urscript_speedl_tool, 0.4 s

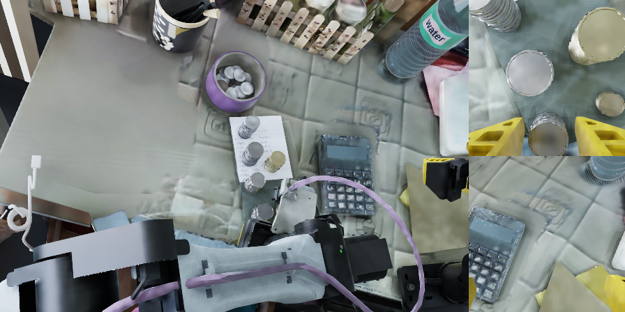R 517 576 238, -25 78 58, 92 0 39, 93. L 246 692 113, 6 93 36, 98 2 -20, 37. Camera 722, 26 91 32, 96 -27 0

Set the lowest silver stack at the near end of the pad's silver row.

speedl(in_tool([0.000, 0.000, 0.000, 0.00, 0.00, 0.00]), a=5) # right
rq_move(0) # right
speedl(in_tool([0.051, -0.049, -0.113, 0.00, 0.00, 0.00]), a=5) # left
rq_move(152) # left
